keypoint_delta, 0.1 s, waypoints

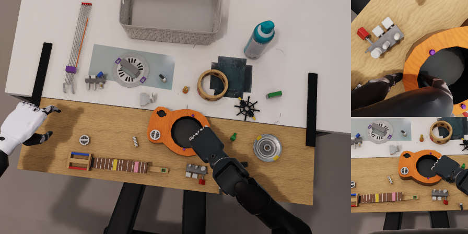R 84 997 104, -1 100 -1, -67 0 74, 23, tips -16 95 167, -16 143 177, -33 104 137, -39 104 115, -53 104 115. L -347 863 159, 52 85 -2, 45 -26 85, 60, tips 41 96 150, 42 176 145, 50 116 106, 63 116 91, 86 113 82. Camera 1038, 0 98 20, 100 0 0

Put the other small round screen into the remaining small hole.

R508499510487500521516500484t500500500i500500500 L499501501502497498501498498
